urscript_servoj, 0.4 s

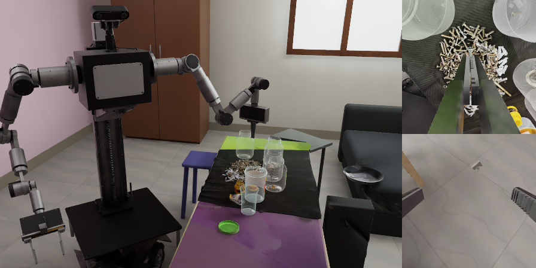R joints 72 -70 -96 -75 24 5 -3, 393 -394 -48, 77 2 -64, 1 -100 -1, 92. L joints -111 -67 17 -100 17 126 -29, 188 728 173, 0 0 -100, 92 40 0, 2. Torso joints 511. Base. Camera 1652 -445 860, -82 47 -34, 50 87 0
servoj([1.2634, -1.2270, -1.6822, -1.3036, 0.4136, 0.0926, -0.0466]) # right
rq_move(0) # right
servoj([-1.9350, -1.1754, 0.2933, -1.7524, 0.2992, 2.2071, -0.5078]) # left
rq_move(250) # left
set_torso([0.511])
set_base([0.000, 0.000, 0.0000])

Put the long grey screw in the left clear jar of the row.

servoj([-2.0165, -1.0012, 0.4199, -1.4402, 0.2213, 2.1028, -0.6420]) # left
rq_move(255) # left
